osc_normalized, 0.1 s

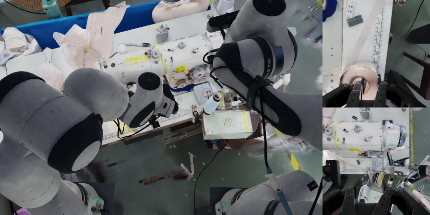R 431 -189 350, 16 5 -99, 34 -94 0, 54. L 339 50 43, 0 0 -100, -91 -42 0, 28. Camera -45 12 1139, 37 -1 -93, 3 -100 2

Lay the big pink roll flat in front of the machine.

[0.000, 0.000, 0.000, 0.000, 0.000, 0.000, -0.21, 0.000, -0.001, -0.031, 0.000, 0.000, 0.000, 1.00]
